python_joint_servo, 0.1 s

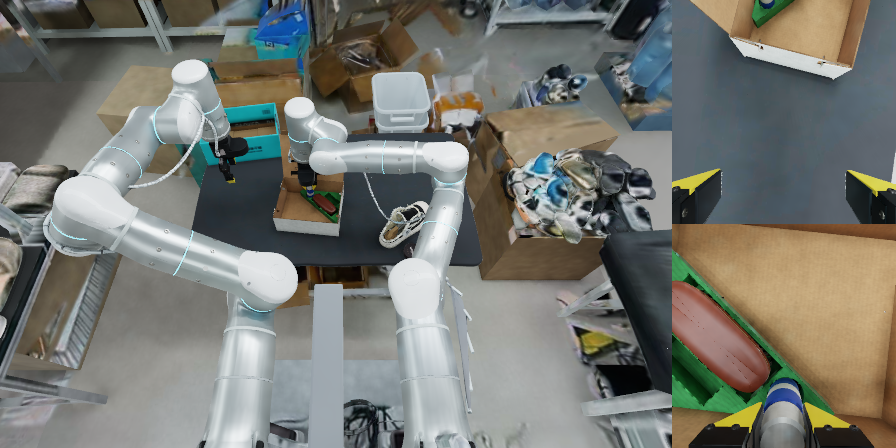R joints -18 24 8 100 -85 10 -11, 809 122 90, -1 1 -100, 1 100 1, 27. L joints 127 86 8 96 54 14 -11, 739 392 270, 0 0 -100, -99 -12 0, 85. Camera -117 -18 1266, 53 2 -85, 0 -100 -2
right.servo_j([-0.319, 0.414, 0.143, 1.747, -1.487, 0.168, -0.196])
right.gripper.move(0.027)
left.servo_j([2.208, 1.497, 0.133, 1.674, 0.939, 0.240, -0.199])
left.gripper.move(0.085)

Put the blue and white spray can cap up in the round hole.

right.servo_j([-0.321, 0.413, 0.135, 1.749, -1.489, 0.177, -0.195])
right.gripper.move(0.000)
